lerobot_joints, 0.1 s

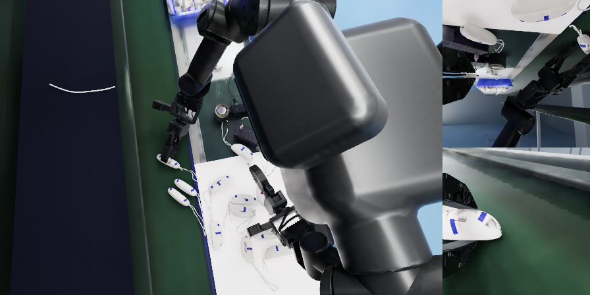R joints -17 -47 67 -61 -120 15 28, 343 -227 20, 52 65 -56, -35 -44 -83, 44. L joints 35 24 -35 -92 60 17 -36, 35 -88 131, 27 -95 -18, 1 -19 98, 6. Camera 194 122 1040, -7 -32 -94, -98 20 0
{"right_j1.pos": -16.8, "right_j2.pos": -47.3, "right_j3.pos": 67.1, "right_j4.pos": -60.8, "right_j5.pos": -120.2, "right_j6.pos": 15.4, "right_j7.pos": 28.0, "right_grip.pos": 43, "left_j1.pos": 34.6, "left_j2.pos": 24.1, "left_j3.pos": -35.1, "left_j4.pos": -91.9, "left_j5.pos": 60.3, "left_j6.pos": 17.0, "left_j7.pos": -35.8, "left_grip.pos": 5}

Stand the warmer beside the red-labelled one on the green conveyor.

{"right_j1.pos": -16.9, "right_j2.pos": -47.4, "right_j3.pos": 67.1, "right_j4.pos": -60.6, "right_j5.pos": -120.2, "right_j6.pos": 15.8, "right_j7.pos": 28.1, "right_grip.pos": 0, "left_j1.pos": 34.6, "left_j2.pos": 24.1, "left_j3.pos": -35.1, "left_j4.pos": -91.9, "left_j5.pos": 60.3, "left_j6.pos": 17.0, "left_j7.pos": -35.8, "left_grip.pos": 0}
